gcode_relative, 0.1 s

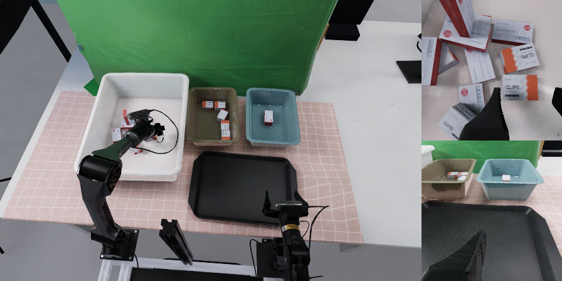R 172 -286 139, 95 5 -31, 6 -100 1, 100. L 441 257 70, 46 19 -87, 36 -93 0, 65. Camera -142 -46 1029, 51 3 -86, 6 -100 1

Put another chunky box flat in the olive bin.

T2 G91 G1 X2.1 Y0.7 Z-8.2 A0.0 B0.0 C0.0 S65.6
